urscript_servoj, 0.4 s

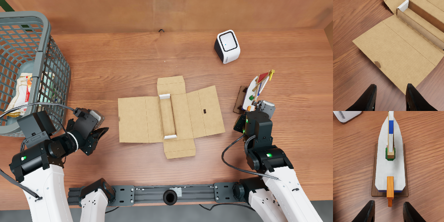R joints 6 50 23 -19 23 22, 270 -286 119, 72 -31 -62, -40 -92 -1, 27. L joints 28 54 48 -62 40 57, 216 236 190, 54 -45 -71, -64 -76 0, 27. Camera 60 30 793, 33 -1 -95, -3 -100 0
servoj([0.1100, 0.8648, 0.4008, -0.3262, 0.4019, 0.3777]) # right
rq_move(185) # right
servoj([0.4901, 0.9511, 0.8318, -1.0737, 0.6952, 0.9998]) # left
rq_move(184) # left

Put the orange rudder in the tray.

servoj([0.0492, 0.9927, 0.3782, -0.1838, 0.3506, 0.3334]) # right
rq_move(182) # right
rq_move(182) # left
